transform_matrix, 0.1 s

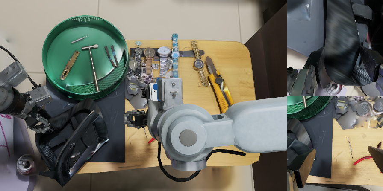R 288 -72 151, 26 16 -95, 9 -99 -14, 80. L 276 177 42, -19 -44 -88, -77 -49 41, 50. Camera 153 1 914, 24 -10 -97, -1 -100 9
right matrix: 0.960 0.093 0.264 0.288 0.053 -0.986 0.155 -0.072 0.275 -0.135 -0.952 0.151; gripper: 0.080
left matrix: 0.606 -0.771 -0.195 0.276 -0.757 -0.485 -0.437 0.177 0.242 0.413 -0.878 0.042; gripper: 0.050

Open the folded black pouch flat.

right matrix: 0.961 0.089 0.262 0.285 0.048 -0.986 0.158 -0.058 0.273 -0.139 -0.952 0.150
left matrix: 0.721 -0.681 -0.131 0.257 -0.652 -0.600 -0.464 0.188 0.237 0.420 -0.876 0.045; gripper: 0.008
